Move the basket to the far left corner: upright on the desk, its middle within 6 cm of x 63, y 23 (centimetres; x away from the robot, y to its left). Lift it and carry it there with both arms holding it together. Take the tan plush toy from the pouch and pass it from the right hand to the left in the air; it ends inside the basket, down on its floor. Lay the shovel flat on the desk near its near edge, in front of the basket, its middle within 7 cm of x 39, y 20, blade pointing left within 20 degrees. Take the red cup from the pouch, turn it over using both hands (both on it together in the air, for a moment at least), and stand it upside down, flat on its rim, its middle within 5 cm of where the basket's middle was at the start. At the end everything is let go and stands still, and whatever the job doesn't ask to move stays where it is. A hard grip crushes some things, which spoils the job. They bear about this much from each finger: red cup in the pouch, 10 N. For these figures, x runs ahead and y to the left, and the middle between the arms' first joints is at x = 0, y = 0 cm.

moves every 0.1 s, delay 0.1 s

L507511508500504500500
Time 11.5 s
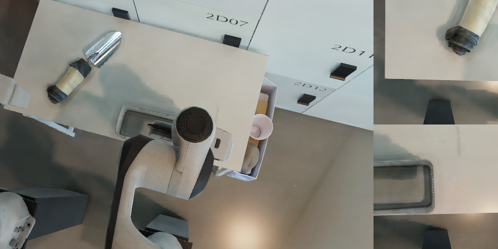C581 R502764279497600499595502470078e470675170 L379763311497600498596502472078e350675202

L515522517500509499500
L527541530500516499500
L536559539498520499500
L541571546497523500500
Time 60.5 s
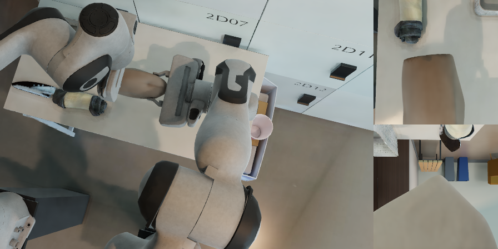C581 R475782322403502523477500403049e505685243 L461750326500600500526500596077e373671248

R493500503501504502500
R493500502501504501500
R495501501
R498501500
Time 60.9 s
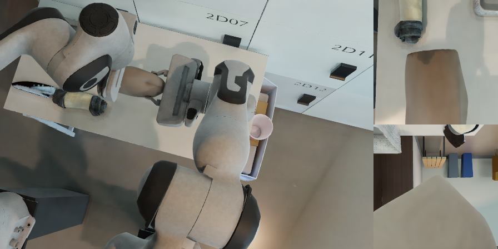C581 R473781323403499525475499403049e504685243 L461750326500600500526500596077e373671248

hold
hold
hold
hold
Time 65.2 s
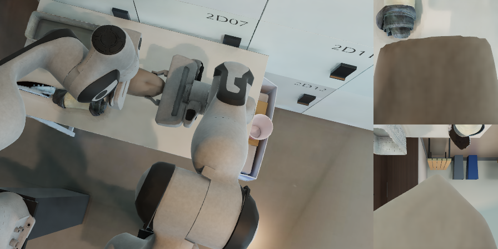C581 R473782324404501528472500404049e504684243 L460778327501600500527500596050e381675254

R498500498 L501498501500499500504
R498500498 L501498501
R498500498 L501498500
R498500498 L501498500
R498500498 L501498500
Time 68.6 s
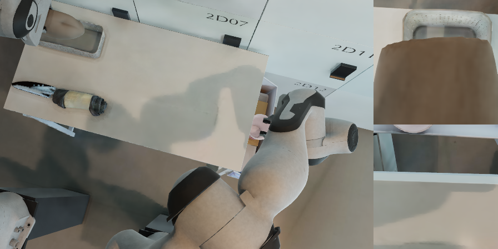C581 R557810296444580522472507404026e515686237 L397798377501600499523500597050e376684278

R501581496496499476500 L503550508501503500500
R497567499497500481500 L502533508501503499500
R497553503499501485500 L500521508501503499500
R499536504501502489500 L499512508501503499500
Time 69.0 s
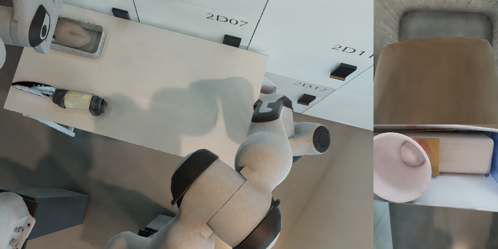C581 R559834293465593515475507403026e517693245 L398816378500600499523501597050e380692287

R501524505502502491500 L499507508501503499500
R502515505502502494500 L499505507501503499500
R502510505502502495500 L499504507501503499500
R501506506503502496500 L499504506501503499500
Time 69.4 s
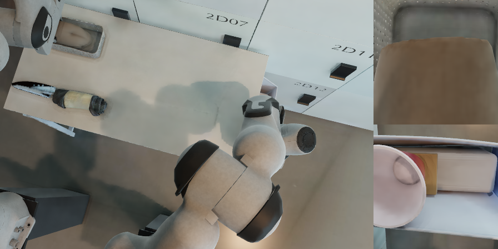C581 R558843292473595514476507403026e519698250 L398819378500600499523501597050e381694289

R501505506503502496500 L499504506501503499500
R501504506502502496500 L499503506501503499500
R501504505502502497500 L499502506501503499500
R501503505502502497500 L499502506501503499500
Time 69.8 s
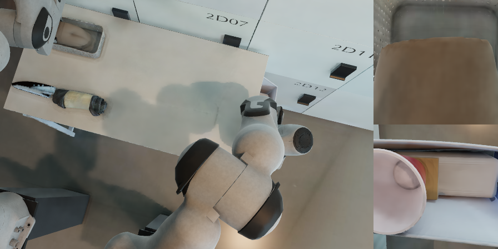C581 R558845292475596514476508403026e519700251 L398820378500600499523501597050e381695289

R500501506502502498500 L499501506501503499500
R501500506502502498500 L499501505
R501499506502502498500 L500501504
R501499506502502498500 L500501502
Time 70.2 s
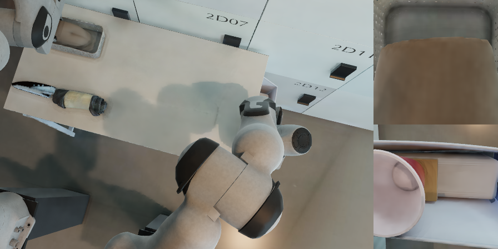C581 R558846292476596514476508403026e519700252 L397820379501600499525501597050e381695290

R501499506502502498500
R500499505
R500499504
R501500502
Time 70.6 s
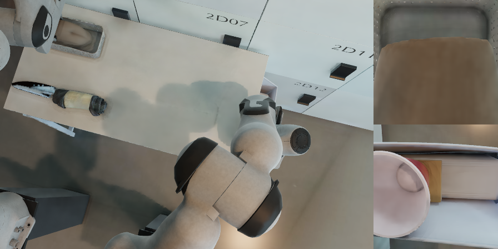C581 R558846293477596516475510404026e519700252 L397820380501600499526500597050e381696290

hold
hold
hold
L500500500500500500529
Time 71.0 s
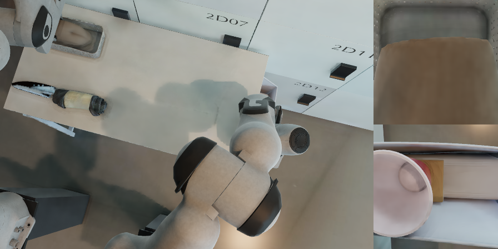C581 R558846294478596516474510404026e518700252 L397820380501600499526500597050e381696290

L500500500500500500529
L500500500500500500519
hold
hold
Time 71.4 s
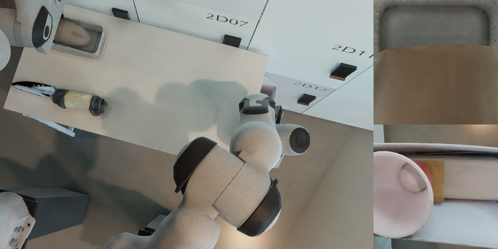C581 R558846294478596516474510404026e518700252 L397821380501600499526500597079e381696290

hold
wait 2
L500482499
L500464499
L502438495500502499500
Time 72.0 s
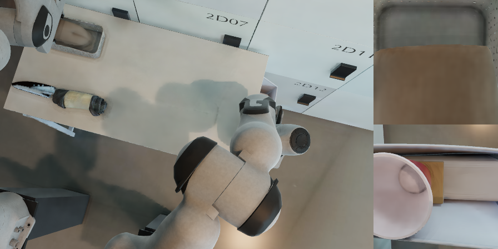C581 R559846294478596516474510404026e519700252 L398820381501600500526499597077e381695289

L503416490499503498500
L516418473499512491500
L528429456500521485500
R505511501 L539453441499528479500
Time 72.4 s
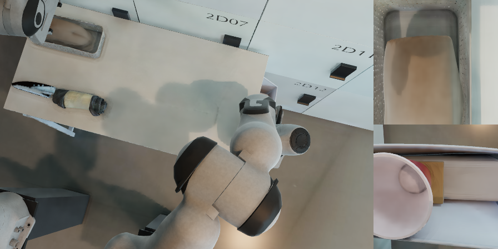C581 R559846294478596516474510404026e519701252 L402800381508600501532496595077e377687282

R510524502 L544474431499531476500
R515536503 L544485430499532475500
R518545504 L543489431500532475500
R516549506 L544488433502531474500
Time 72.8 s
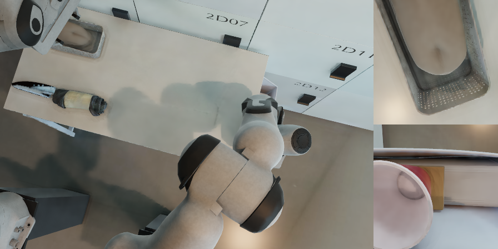C581 R561851294478596516475510404026e521705254 L418790365534594495558483580077e373679271

R512549509 L546486434503530473500
R506545510 L547485435506528472500
R501540511 L547485435508526471500
R498532511 L547486436511523470500
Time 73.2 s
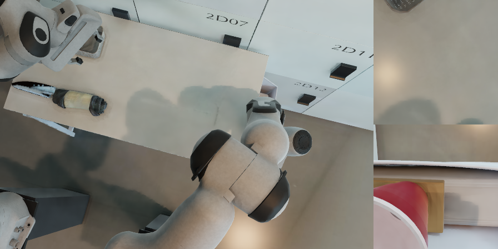C581 R564865294477596515475509404026e527716258 L435787348558580484571459558077e372677266

R498524510 L547487437512521468500
R499517509 L546489439514517467500
R500511507 L545490441515515466500
R501507506 L544491443517512466500
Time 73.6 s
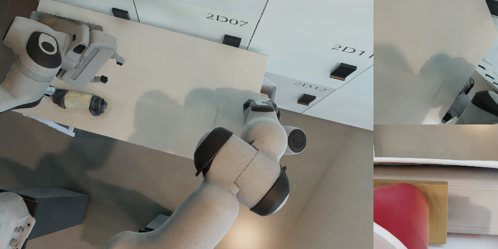C581 R562873296476596515475509404026e529724260 L452784331580556480560428536077e373675263

R501505505 L544492444517510466500
R501505505 L542494449516509468500
R500505504 L540497453514508470500
R500504504 L534501461511507475500
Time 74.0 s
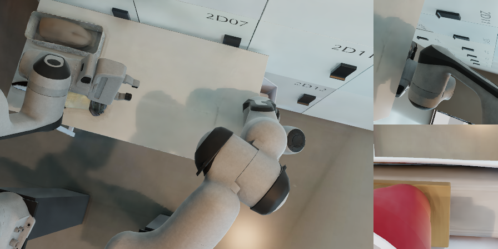C581 R562875296477596515475509404026e529725261 L466780316594528479531406515077e375676263

R500502504 L528503468509506478500
R501501503 L521504475506505484500
R501500503 L516503480504504487500
R501499503 L513502485502503491500
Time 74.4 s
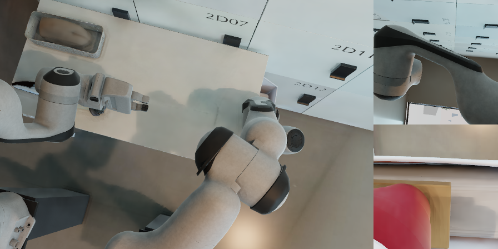C581 R562875297477596515475509404026e529726261 L474780308597509477510401503077e377679268

R501499503 L511501488502503493500
L509501489501503495500
L508501490500503496500
L507502490500503496500
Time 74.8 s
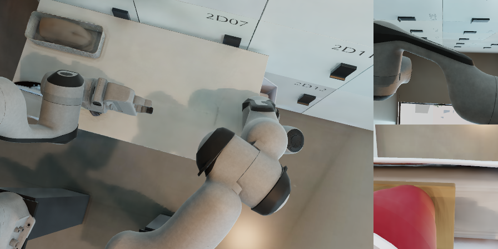C581 R562875297478596516474510404026e530726260 L477780306597503476503400500077e379680270

L507502490499502496500
R500500500500500500481 L505503491499502497500
R500500500500500500481 L504504491498502498500
R500500500500500500492 L504503492498502499500
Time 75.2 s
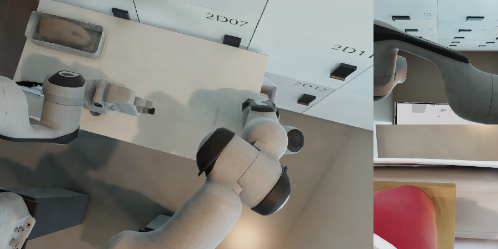C581 R562875297478596516474510404010e530726260 L477779305597501475501400499077e379680270

L503503492
L503503492
L503503493
L502502496
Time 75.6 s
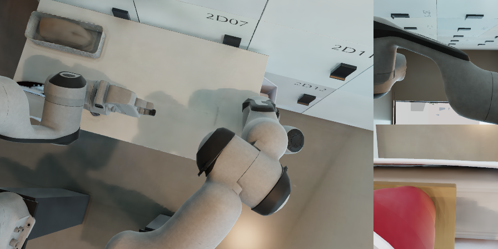C581 R563875297478596516474510404005e530726260 L478780304597500474500400499077e379681271

L500501499
hold
L499500502
L499499502
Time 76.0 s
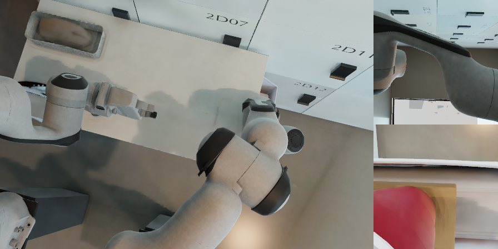C581 R563875297478596516474510404005e530726260 L479780303596500474500400500077e380681271

hold
hold
hold
hold
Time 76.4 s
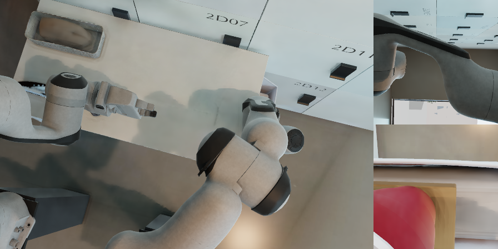C581 R563875297478596516474510404005e530726260 L478780303597499474500400500077e380681271

hold
R501493499
R502485499
R503480498
R504476498
R504475497
R502475496
R499477495
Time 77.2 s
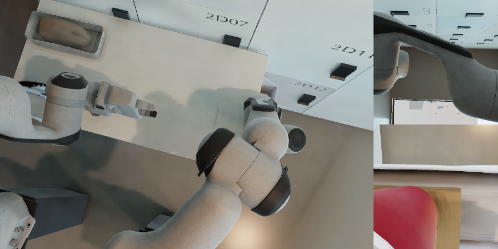C581 R564873298479596517474512404005e530725260 L478780303597500474500400500077e380681271

R497478494
R496480494
R496480494
R496482494
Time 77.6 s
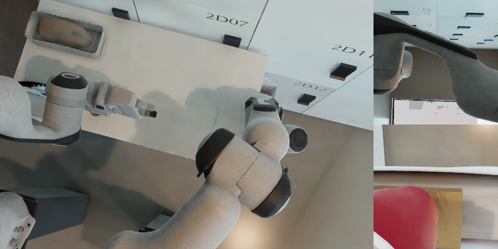C581 R565871298479596518474512404005e529723259 L478780303597500474500400500077e380681271

R496484494
R496485494
R496485494
R497487495
